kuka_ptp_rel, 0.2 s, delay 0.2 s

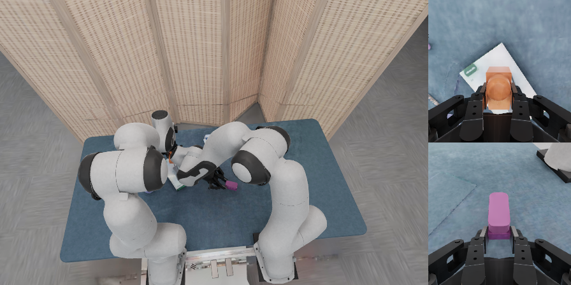R joints 24 28 22 -123 -28 100 129, 303 -41 66, -24 -71 -66, -95 31 2, 29. L joints -1 6 -1 -142 1 145 -46, 463 231 112, -6 1 -100, -3 -100 -1, 28. Camera -147 21 1190, 53 -2 -85, -6 -100 -1

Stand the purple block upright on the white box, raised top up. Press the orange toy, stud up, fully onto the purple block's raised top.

R: PTP_REL {A1 1.41, A2 -0.54, A3 1.10, A4 -1.48, A5 -4.68, A6 1.00, A7 -2.30}
R: GRIP(0.3)
L: PTP_REL {A1 0.00, A2 -1.28, A3 0.48, A4 -0.79, A5 -0.60, A6 -1.26, A7 -7.26}
L: GRIP(0.0)
